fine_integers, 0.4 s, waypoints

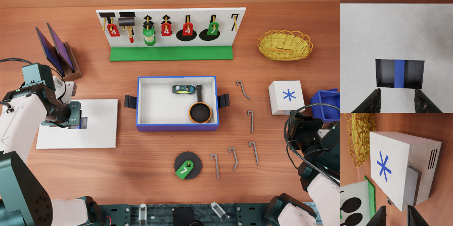R 277 -333 85, 83 -1 -56, -56 -6 -83, 23. L 286 332 69, 14 4 -99, 2 -100 -4, 33. Camera 56 26 795, 32 1 -95, -1 -100 -1
27701,-33252,8542,-16835,15953,-9131,2274,28565,33225,6907,-30958,-198,-2184,3336

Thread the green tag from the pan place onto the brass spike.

33051,-26897,10379,-19428,12881,-12731,4981,28539,33202,6902,-30952,-200,-2169,3222
